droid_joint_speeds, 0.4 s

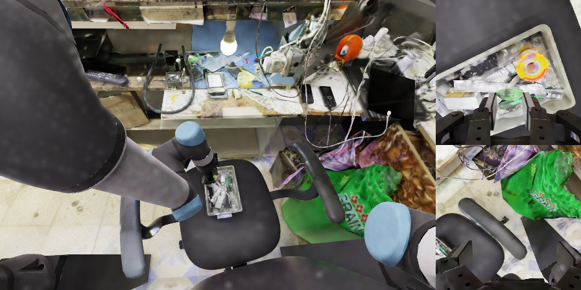R joints -203 -116 116 -89 -91 17, 325 -474 314, -3 -1 -100, -64 -76 2, 85. L joints -243 -40 118 -178 -101 -134, 324 19 -145, -10 -25 -96, 94 -35 0, 27. Camera 53 38 561, 51 -5 -86, -5 -100 3

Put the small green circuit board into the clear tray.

[0.00, 0.00, 0.00, 0.00, 0.00, 0.00, 0.00, -0.03, 0.02, 0.01, -0.03, 0.01, -0.04, 1.00]
